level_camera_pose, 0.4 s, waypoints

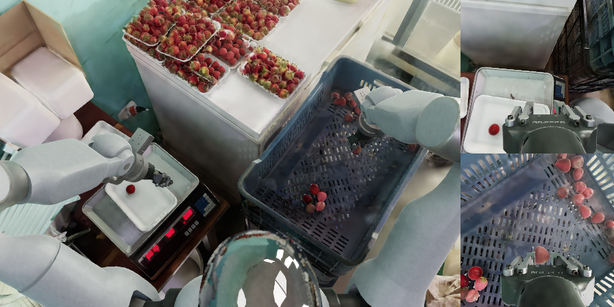R 375 1055 532, 9 99 13, 94 -13 31, 28. L -209 1020 418, 25 95 20, 80 -9 -59, 38. Camera 1277, -2 90 44, 100 2 0
R594764383509599513594487531028 L448755355525595520580491441038

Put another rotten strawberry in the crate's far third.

R619766399518595524593475527025 L477745350528594520576492435038
